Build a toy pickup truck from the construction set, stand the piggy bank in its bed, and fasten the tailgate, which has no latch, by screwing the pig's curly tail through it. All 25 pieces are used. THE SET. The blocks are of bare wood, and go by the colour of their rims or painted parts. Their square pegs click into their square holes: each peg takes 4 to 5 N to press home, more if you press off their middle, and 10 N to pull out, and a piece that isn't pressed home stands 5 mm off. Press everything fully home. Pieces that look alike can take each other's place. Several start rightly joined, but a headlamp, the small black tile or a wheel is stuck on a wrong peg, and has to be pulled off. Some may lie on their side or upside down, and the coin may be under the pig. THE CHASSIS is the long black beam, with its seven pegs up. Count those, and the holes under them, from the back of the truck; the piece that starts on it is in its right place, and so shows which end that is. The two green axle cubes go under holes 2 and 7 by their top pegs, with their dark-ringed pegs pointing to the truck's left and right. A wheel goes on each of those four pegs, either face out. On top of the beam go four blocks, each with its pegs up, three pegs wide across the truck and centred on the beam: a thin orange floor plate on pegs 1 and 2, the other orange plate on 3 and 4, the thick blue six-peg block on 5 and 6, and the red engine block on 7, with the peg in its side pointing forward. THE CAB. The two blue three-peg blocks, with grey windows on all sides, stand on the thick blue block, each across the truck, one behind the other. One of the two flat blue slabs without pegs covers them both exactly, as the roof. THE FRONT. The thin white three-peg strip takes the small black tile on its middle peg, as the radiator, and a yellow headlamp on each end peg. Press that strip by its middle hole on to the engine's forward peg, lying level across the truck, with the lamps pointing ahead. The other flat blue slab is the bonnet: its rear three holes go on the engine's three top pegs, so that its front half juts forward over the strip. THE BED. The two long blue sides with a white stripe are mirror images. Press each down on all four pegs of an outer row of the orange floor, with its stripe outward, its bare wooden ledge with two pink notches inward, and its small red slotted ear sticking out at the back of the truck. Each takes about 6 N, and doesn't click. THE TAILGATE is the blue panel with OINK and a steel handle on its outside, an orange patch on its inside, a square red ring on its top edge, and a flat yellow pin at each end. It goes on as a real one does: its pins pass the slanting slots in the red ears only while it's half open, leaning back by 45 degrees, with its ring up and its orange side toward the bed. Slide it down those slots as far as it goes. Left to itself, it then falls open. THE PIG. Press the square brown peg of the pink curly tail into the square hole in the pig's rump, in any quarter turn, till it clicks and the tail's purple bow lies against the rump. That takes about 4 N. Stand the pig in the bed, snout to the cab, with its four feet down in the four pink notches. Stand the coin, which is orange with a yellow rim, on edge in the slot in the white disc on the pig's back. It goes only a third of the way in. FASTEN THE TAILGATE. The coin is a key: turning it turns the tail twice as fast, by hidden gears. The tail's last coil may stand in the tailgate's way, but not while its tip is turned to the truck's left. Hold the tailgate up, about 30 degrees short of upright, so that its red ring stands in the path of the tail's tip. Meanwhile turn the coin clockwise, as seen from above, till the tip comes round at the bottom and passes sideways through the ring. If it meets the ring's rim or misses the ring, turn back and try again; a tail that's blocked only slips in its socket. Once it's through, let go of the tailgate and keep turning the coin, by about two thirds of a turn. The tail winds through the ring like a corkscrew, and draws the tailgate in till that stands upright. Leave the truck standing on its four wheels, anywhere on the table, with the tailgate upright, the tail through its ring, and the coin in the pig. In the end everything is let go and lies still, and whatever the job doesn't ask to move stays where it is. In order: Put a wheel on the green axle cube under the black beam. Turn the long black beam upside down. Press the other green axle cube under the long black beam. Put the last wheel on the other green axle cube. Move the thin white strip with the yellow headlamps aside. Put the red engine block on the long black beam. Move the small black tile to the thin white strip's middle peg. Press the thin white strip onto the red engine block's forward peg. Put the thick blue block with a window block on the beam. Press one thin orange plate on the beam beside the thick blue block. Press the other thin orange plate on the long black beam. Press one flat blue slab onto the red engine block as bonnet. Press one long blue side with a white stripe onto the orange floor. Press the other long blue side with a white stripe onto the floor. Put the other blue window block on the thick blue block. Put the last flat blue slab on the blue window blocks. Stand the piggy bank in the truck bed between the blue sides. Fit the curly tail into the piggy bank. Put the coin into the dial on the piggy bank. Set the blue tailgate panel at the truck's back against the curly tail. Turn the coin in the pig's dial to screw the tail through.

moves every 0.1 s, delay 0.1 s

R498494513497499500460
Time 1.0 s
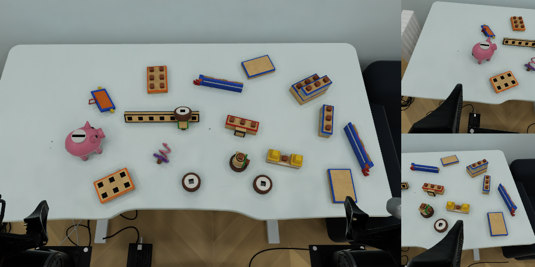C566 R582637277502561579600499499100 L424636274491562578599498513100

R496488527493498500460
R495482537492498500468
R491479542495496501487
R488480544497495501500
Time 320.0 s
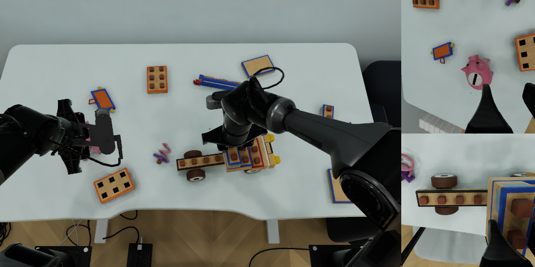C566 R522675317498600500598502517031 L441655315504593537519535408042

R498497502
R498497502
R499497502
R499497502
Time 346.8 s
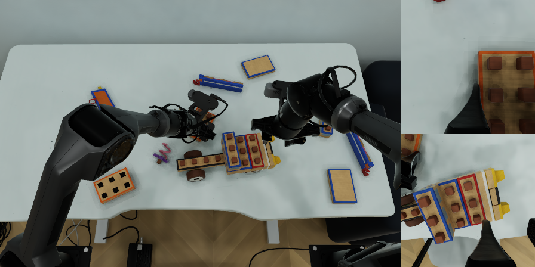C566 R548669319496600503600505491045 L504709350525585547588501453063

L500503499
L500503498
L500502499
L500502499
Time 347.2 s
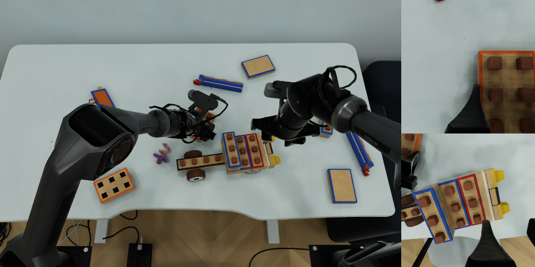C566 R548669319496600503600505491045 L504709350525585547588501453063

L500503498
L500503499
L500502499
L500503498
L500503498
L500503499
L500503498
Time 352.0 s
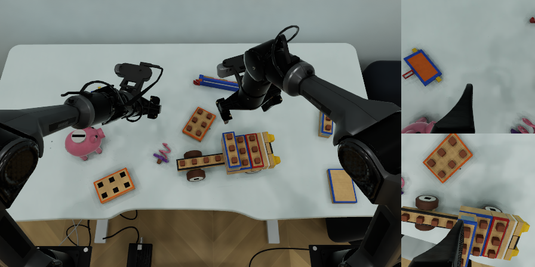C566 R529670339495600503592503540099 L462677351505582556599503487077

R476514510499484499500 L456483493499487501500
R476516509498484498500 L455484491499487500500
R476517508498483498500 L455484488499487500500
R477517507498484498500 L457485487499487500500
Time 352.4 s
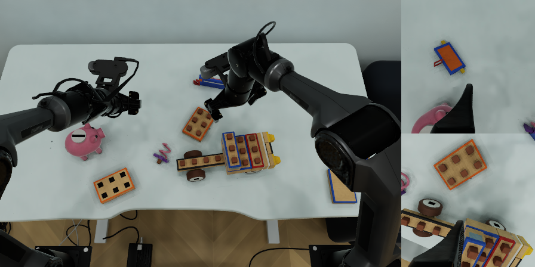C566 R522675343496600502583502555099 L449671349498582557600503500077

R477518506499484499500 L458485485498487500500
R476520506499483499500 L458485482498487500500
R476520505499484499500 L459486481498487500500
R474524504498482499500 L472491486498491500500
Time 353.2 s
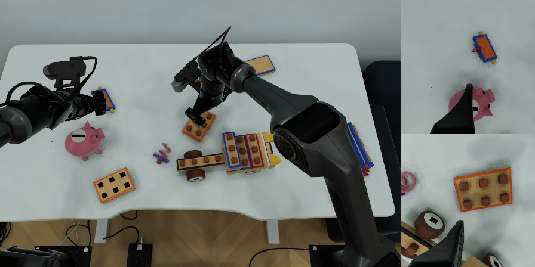C566 R509689349496600500560502580099 L434666343488583555599503517077

R489517497499492499500 L497499498
R490515498499494499500 L497499498
R491512498499495499500 L497499499
R492510498500495499500 L497499498
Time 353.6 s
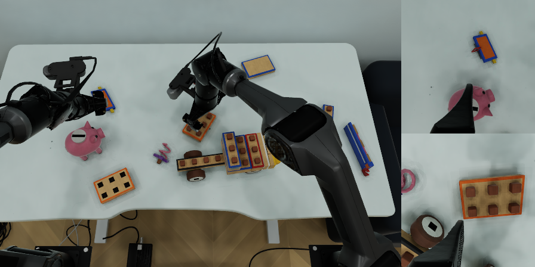C566 R507694348497600499554502584099 L434666343488583555598502517077

R493509498500495499500 L497499499
R493509498500495500500 L497499499
R493510499500496500500 L497499499
R493508500500497500500 L497499499
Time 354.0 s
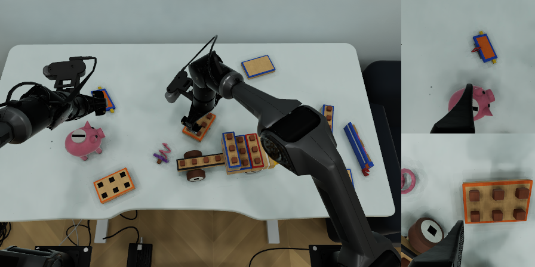C566 R507696348498600498551503586099 L434666343488583555598502517077

R494505500 L497499498
R495502499 L497499499
R495501498 L497499499
R495501498 L498499499
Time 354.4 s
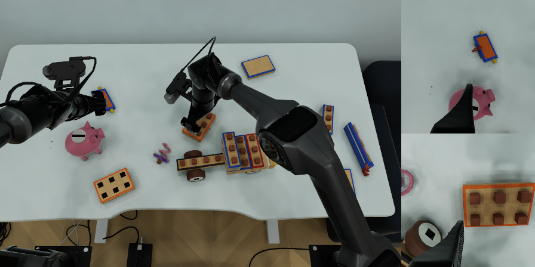C566 R506697348498600498550502587099 L433666343488583555598503517077

R496501499 L498499499
R496501499 L498499499
R496501499 L498499499
R496501499 L498499499
R496501498 L498499499
R497501498
R498501498
R498501498
R498501498
R498501498
R498501498
R498501498
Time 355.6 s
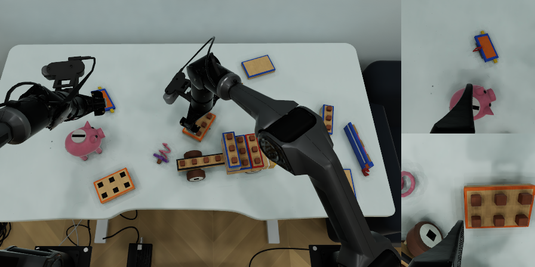C566 R505697348498600499550502587099 L433665342488583554598503518077

hold
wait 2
R499506501
R498511501
R498513501500499499500
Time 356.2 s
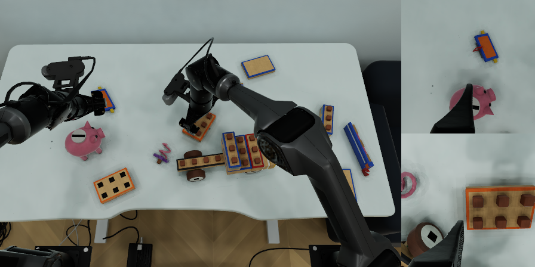C566 R505699348498600498549503587099 L433665342488583554598503518077

R498512501
R497509502
R497508503
R497508504
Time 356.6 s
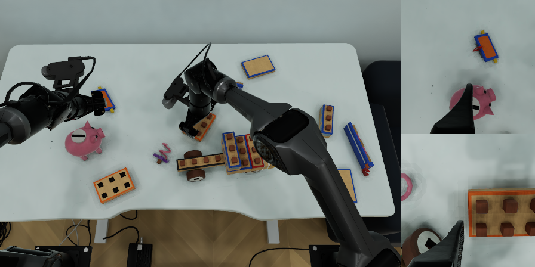C566 R504703348499600497549503587099 L433665342488583554598503518077

R498508504
R498505504
R499502503
R499500503
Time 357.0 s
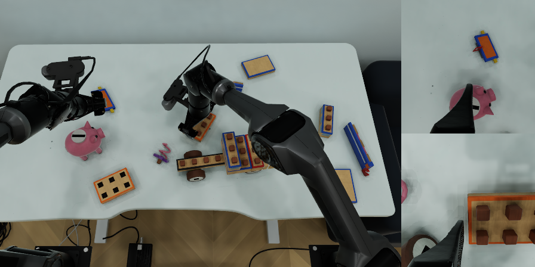C566 R504705348499600497549503587099 L433665342488583554598503518077

R499500503
R499500502
R499499502
R499500502
R500500502
R500500502
R500500502
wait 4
R502500501
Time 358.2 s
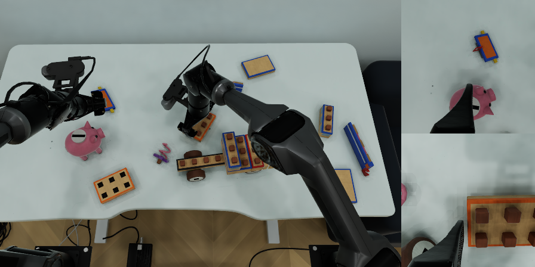C566 R503705348498600498549503587099 L433665342488583554598503518077

R503500501
R503500501
R503500501
R503499501
R502499501
R502499501
R502499501
R502499501
R502499501
R502499501
R502499501
hold
R502499500
R502499500
R502499500
R501498501
R501498502
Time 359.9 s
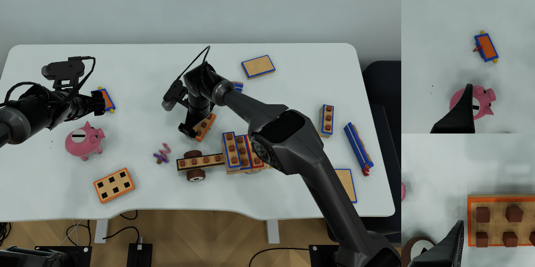C566 R504705348499600498548502588099 L433665342488583554598503518077

R501498502
R501498502
R501498502
R501498502
R501498502
R501498501
R501499501
hold
hold
R501499501
R501498502
R501499502
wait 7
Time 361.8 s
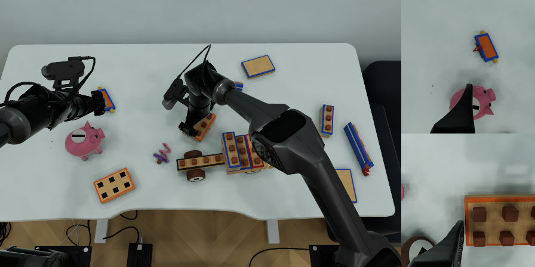C566 R504705349498600499548502588099 L433665342488583554598503518077

R500503499500499499500
R499506498
R499509498
R499509497
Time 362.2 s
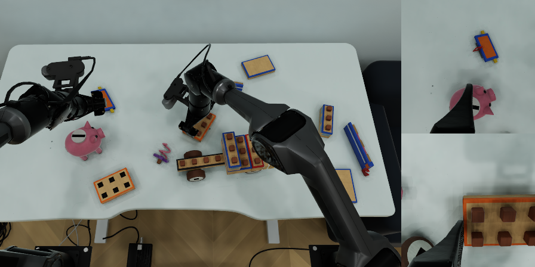C566 R504705349499600499548502588099 L433665342488583554598503518077

R498507497
R497505498
R497504498
R498504498
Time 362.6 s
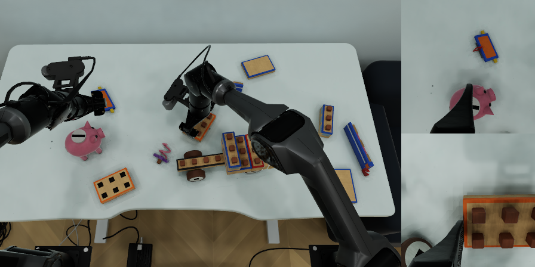C566 R504706349499600499548502588099 L433665342488583554598503518077

R498504497
R498505497
R498504497
R499504498
R499504498
R498504498
R498504497
R498504497
R498505497
R498505497
R499505497
R499505497
R499505497
R498504497
R498504497
R499504498
R499504498
R499504498
R499504498
R499504498
R499504498
R499500498
R498496497
R498496497
R499497498
R499497498
R499497498
R499497498
R499497498
R499497498
R499497499
R500497500
R500497500
R500498500
R500497500
R500497500
R500498500
R500497500
R500497500
R500497500
R500498500
R500498500
R500498500
R500498500
R500498500
hold
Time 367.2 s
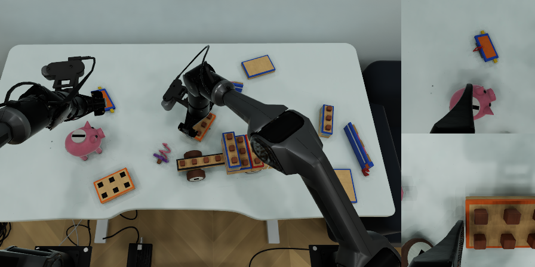C566 R504705349499600499547501588099 L433665342488583554598503518078

hold
hold
R502503499
R503506499500501500500
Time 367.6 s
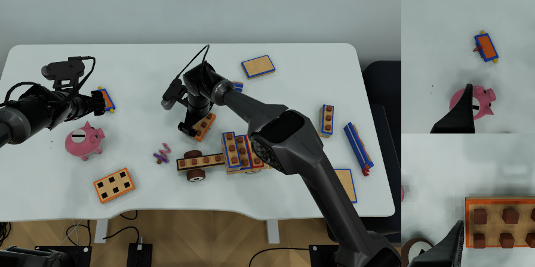C566 R504705349499600499547501588099 L433665342488583554598503518078

R503507500
R502505502
R501504502
R500504502
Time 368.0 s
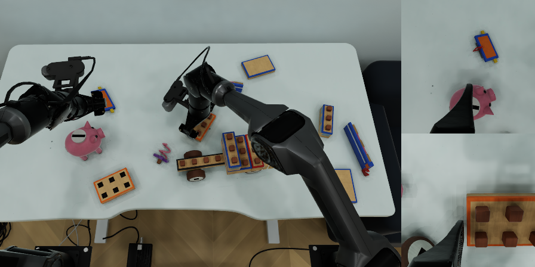C566 R504706348499600498547502588099 L433665342488583554598503518078

R501504502
R501504502
R501504502
R501504502
R501504502
R500504502
R500503501
R500502501
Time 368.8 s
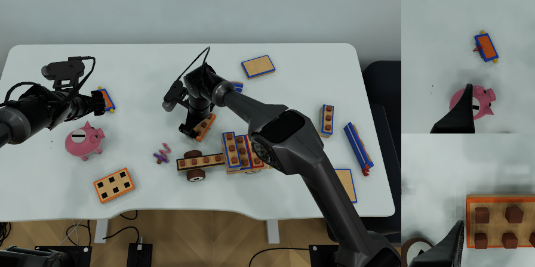C566 R504706348499600499548501588099 L433665342488583554598503518078

hold
hold
hold
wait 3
R499503501
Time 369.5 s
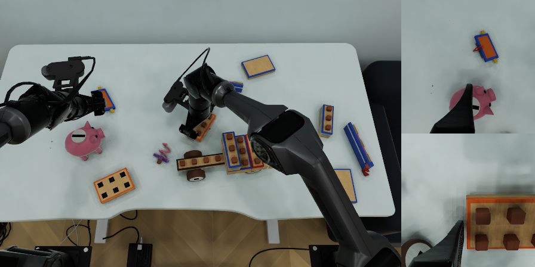C566 R504707348499600499548502588099 L433665342488583554598503518078

R499505502
R499506502
R499504502
R499501502
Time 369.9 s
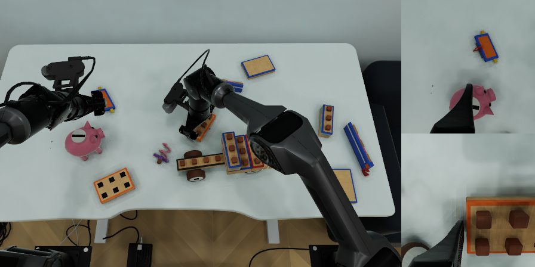C566 R504709348499600498548502588099 L433665342488583554598503518078

R499500502
R499499502
hold
hold
R500499501500501501460
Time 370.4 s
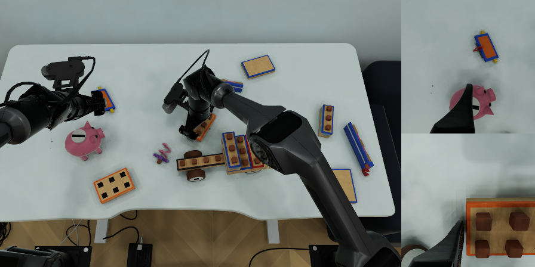C566 R504709348499600499548502588099 L433665342488583554598503518078

R500499501500501501460
R500500501500501500460
R500500501500501500460
R500500501500501500460
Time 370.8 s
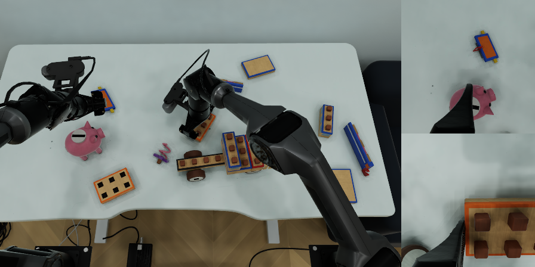C566 R504709349499600499548502588095 L433665342488583554598503518078

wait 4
R500484497500498500490
R499468494500496500490
R498455483500489500490
R497448472500482500490
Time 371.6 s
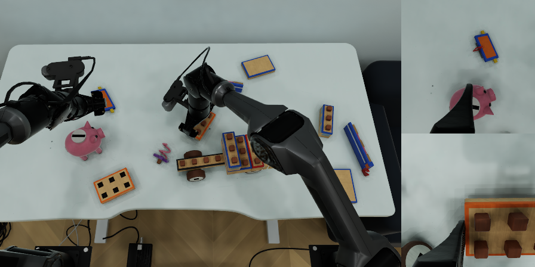C566 R504703348498600500547501588095 L433665342488583554598503518078

R498452463500476499490
R499458458499474499490
R502465456499474499490
R505468456499474499490
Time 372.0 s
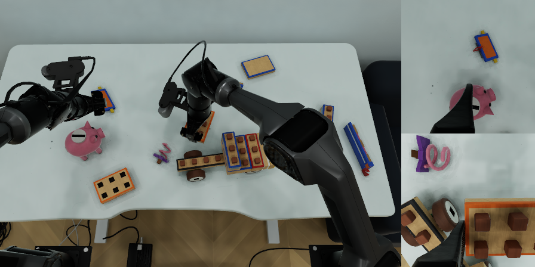C566 R505688337499600499524501597095 L433665342488583554598503518078

R507473458500476500490
R506479463500479501490
R505484470500482501490
R502489480500488501490
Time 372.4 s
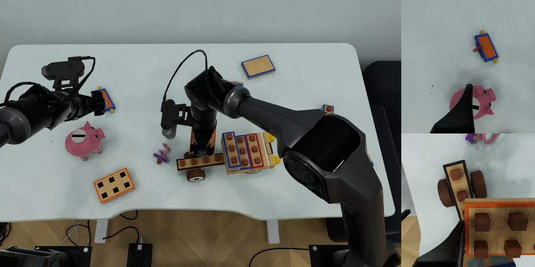C566 R508681326501600498501502600095 L433665342488583554598503518078

R503494484500490501490
R504498485500491501490
R504500485500491501490
R503500486500492502490
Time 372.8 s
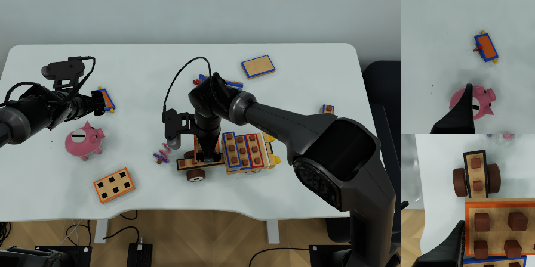C566 R510681323501600497494503600095 L433665342488583554598503518078

R502499488501493502490
R502498489501494502490
R501498489500494501490
R502499489500493501490
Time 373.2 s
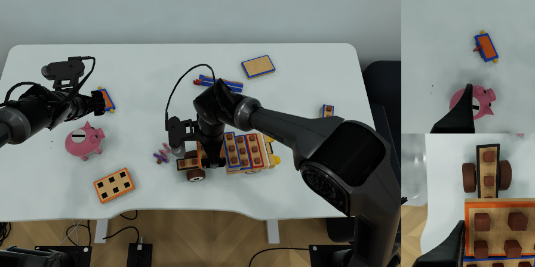C566 R512681319500600498488502599095 L433665342488583554598503518078

R501499490500494501490
R499498493500496501490
R498497495
R497497496
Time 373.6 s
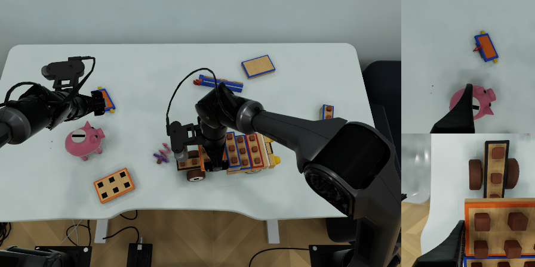C566 R513682318501600498485503599095 L433665342488583554598503518078

R498497496
R498497496
R498497496
R498497496
R498497496
R498498496
R498499498
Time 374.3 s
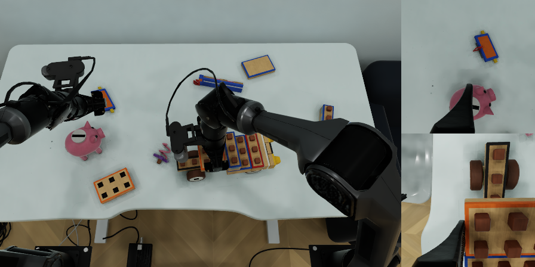C566 R513681317500600498484502599095 L433665342488583554598503518078

hold
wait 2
R501505500
R503509500501499500490
R503514500
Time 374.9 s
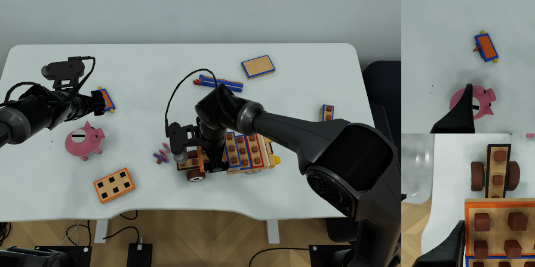C566 R512681317499600498483502598095 L433665342488583554598503518078

R504517500
R503513501
R503514501
R503513501
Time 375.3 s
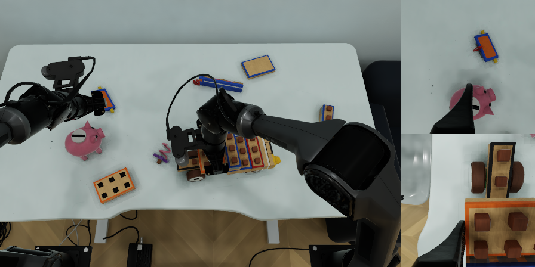C566 R513685317499600499482501598095 L433665342488583554598503518078

R504514501500501498490
R504512501
R505512501
R505512501
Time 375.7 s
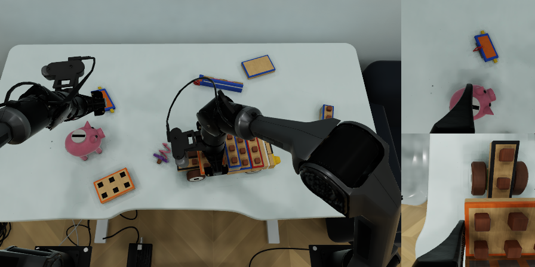C566 R513687317499600499482501598095 L433665342488583554598503518078

R506513501
R506511501
R505508501
R504506501
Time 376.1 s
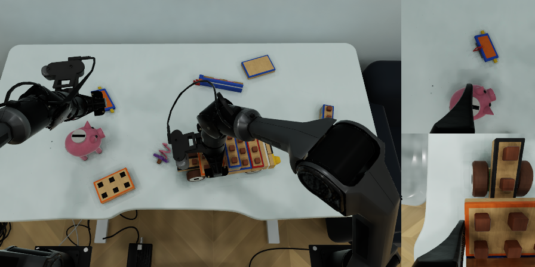C566 R513690317499600499482501598095 L433665342488583554598503518078

R504505501
R504505501
R504505501
R504505501
R504504501
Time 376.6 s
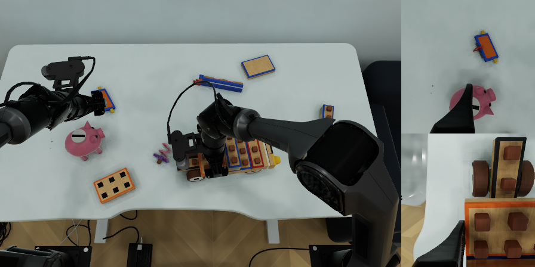C566 R513690317499600499482501598095 L433665342488583554598503518078

R503502501
R502501501
R502500501
hold
hold
hold
R502500501
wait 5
R501500500
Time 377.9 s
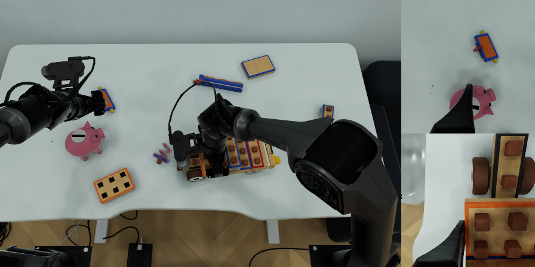C566 R514691317500600499483501598095 L433665342488583554598503518078

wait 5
R501502500
R501503500
R500505500
R500506501
R500505501
R500503501
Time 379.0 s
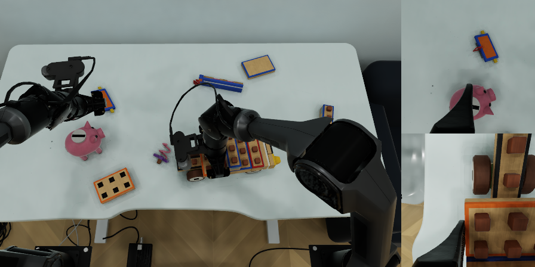C566 R514692317500600499483501599095 L433665342488583554598503518078

R500502500
hold
R500502500
hold
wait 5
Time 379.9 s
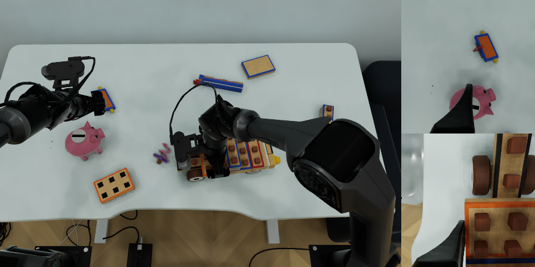C566 R514692317500600499483501599095 L433665342488583554598503518078

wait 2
R502502499499500499490
R503503497
R504506496498500498490
R505508495498500498490
R507511494497500497490
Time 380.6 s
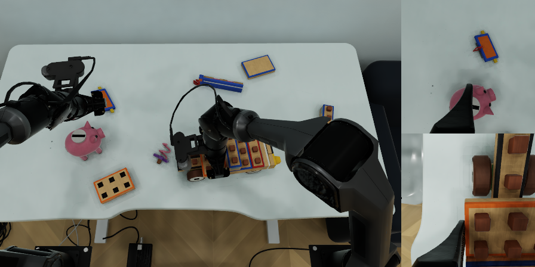C566 R514693317500600499483501599095 L433665342488583554598503518078

R508514493497500497490
R508514492497500496490
R510517490496500496490
R512520489495500495490
R513523487495499495490
R514525486494500494490
R515524485494500494490
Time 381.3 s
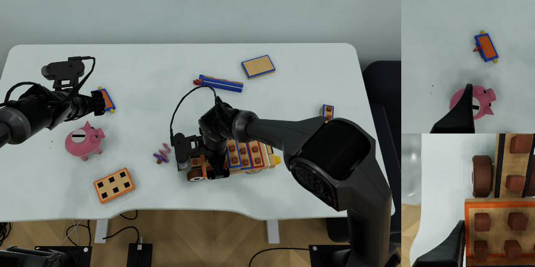C566 R514694317500600499483501599095 L433665342488583554598503518078

R517525484493500493490
R519528482493500492490
R520530481492500492490
R521531480492500492490
R523533478491499491490
R525536476490499490490
R527538474490500489490
R527538473489500489490
R529539472489500489490
R531541470488499488490
R500500500500500500490
hold
R504508496
R505509495498500498490
R503505496498500499514
R500501497499500500505
R500502497
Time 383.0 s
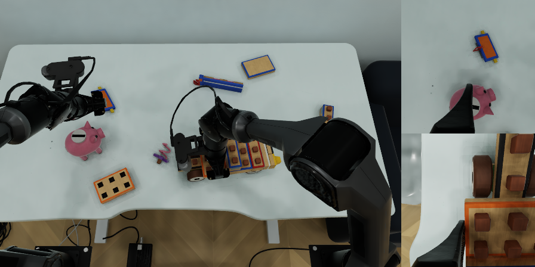C566 R515695317501600498483502599098 L433665342488583554598503518078

R499500498
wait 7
R499489499 L487496494499498501500
R499477499 L474493488498496502500
R499473499 L470493485498495502500
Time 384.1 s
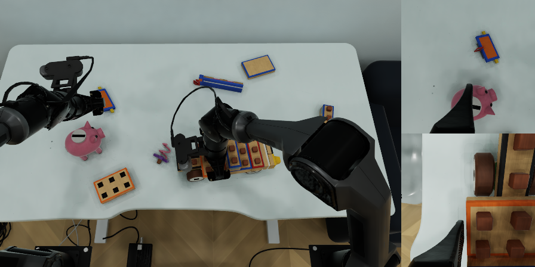C566 R515694317501600498483502599099 L430664342486583554598503519078

R487471499498498503500 L468494480497495502500
R476473499497497506500 L468493476496494501500
R473477499497496506500 L472494478496495501500
R466487496497494508500 L474494476496495500500
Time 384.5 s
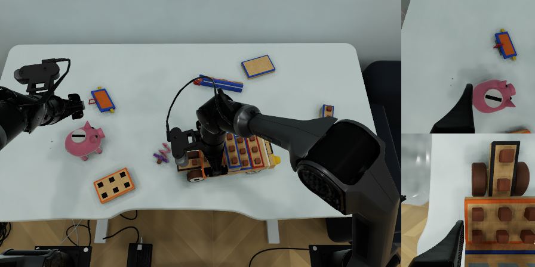C566 R511687317498600496482504598099 L420661336482584552597506525078

R461495494496493510500 L475494474497495500500
R458502493495493510500 L475494473497495499500
R457505493495492511500 L477494470497496499500
R455505492495492511500 L478494468496496498500
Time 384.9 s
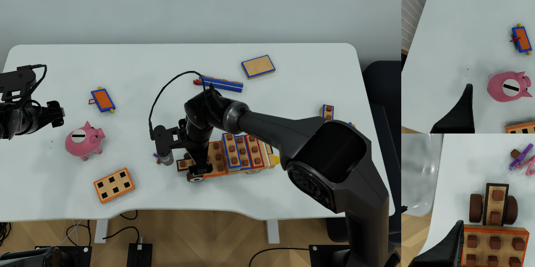C566 R499686316488599491475506597099 L412658329479585549595506530078

R457505492496492511500 L481495469497496498500
R456505492496492512486 L484495468498496498500
R455506491496492513486 L486494466498497497500
R456506492497493513493 L488494466499497497500
